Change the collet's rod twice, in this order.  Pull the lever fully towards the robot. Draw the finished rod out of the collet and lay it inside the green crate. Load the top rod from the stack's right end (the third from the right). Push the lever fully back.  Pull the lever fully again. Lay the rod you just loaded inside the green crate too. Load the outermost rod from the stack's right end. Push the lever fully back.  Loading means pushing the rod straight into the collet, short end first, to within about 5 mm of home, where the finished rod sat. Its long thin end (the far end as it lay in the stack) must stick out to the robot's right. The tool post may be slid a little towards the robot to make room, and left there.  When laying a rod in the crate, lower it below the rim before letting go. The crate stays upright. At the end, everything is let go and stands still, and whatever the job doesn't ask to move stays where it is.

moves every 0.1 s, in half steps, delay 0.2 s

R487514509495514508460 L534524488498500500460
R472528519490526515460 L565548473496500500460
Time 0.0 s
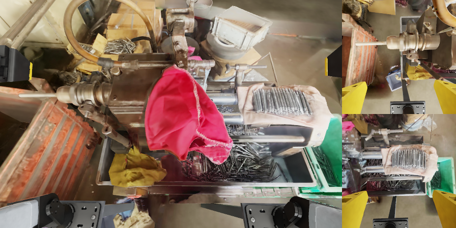C562 R590561308505588547600496496093 L411563310500591542600501499093

R461540528485538523477 L593562462496498500476
R460548530483548524500 L593550458502494500500
R465550528483554524500 L584542465508486503500
R465548528483556524500 L580546469506482501500
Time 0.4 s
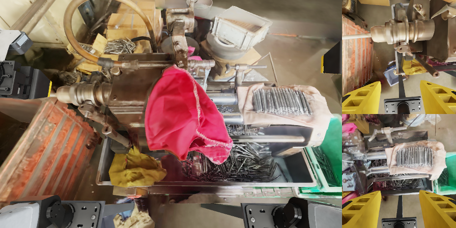C562 R585565311502590543599503488052 L423573305503594534600500492052

R466546530483556524500 L580550471506480501500
R466546532483556524500 L580552473506480501500
R464546530485556525500 L582552473506480499500
R460542530485556525500 L581550475506478499500
